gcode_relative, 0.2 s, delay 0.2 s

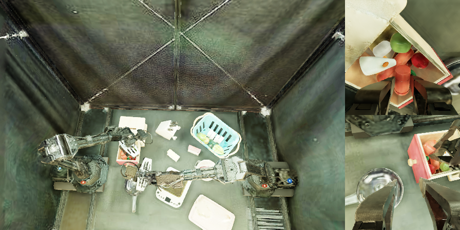R -6 199 162, 27 67 -70, 96 -22 16, 33. L 99 264 90, -21 17 -96, -73 -68 4, 23. Camera -210 6 1259, 43 1 -90, 3 -100 0

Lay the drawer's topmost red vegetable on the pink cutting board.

T1 G91 G1 X-14.9 Y-23.3 Z1.3 A-4.0 B-4.3 C4.2 S34.0
T2 G91 G1 X0.0 Y0.0 Z0.0 A0.0 B0.0 C0.0 S0.0
